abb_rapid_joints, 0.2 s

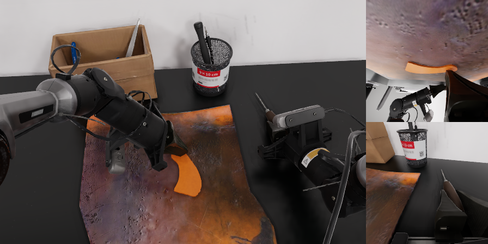R joints 19 126 -43 2 -58 3, 455 -169 15, 89 23 -40, 26 -97 0, 22. L joints -21 129 -85 -48 48 -82, 400 34 23, 2 -60 -80, 99 11 -5, 0. Camera 40 30 575, 61 -1 -79, -4 -100 -2
T_ROB_R: MoveAbsJ [18.5,126.3,-42.9,1.7,-58.0,3.3], vmax, fine, tool0;
T_ROB_R: g_MoveTo 22.4;
T_ROB_L: MoveAbsJ [-20.9,128.5,-85.3,-48.4,47.8,-81.8], vmax, fine, tool0;
T_ROB_L: g_MoveTo 0.0;

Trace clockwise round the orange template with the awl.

T_ROB_R: MoveAbsJ [18.4,119.0,-41.7,2.3,-51.9,0.8], vmax, fine, tool0;
T_ROB_R: g_MoveTo 0.0;
T_ROB_L: MoveAbsJ [-20.1,130.5,-82.5,-49.8,45.8,-77.8], vmax, fine, tool0;
